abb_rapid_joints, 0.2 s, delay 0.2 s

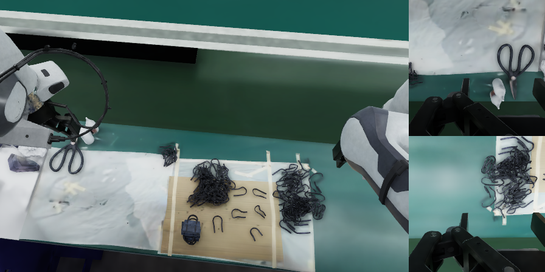R joints 1 -25 -9 -149 -4 124 -6, 393 -361 256, 0 0 -100, 0 100 0, 75. L joints 2 -24 6 -148 3 124 4, 394 359 260, 0 0 -100, 0 100 0, 76. Camera 63 -36 966, 46 5 -89, 10 -99 0
T_ROB_R: MoveAbsJ [1.4,-24.8,-9.4,-148.6,-4.1,124.3,-6.1], vmax, fine, tool0;
T_ROB_R: g_MoveTo 75.2;
T_ROB_L: MoveAbsJ [1.9,-24.3,5.6,-148.1,3.4,123.9,3.9], vmax, fine, tool0;
T_ROB_L: g_MoveTo 75.7;

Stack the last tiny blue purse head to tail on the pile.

Stop;
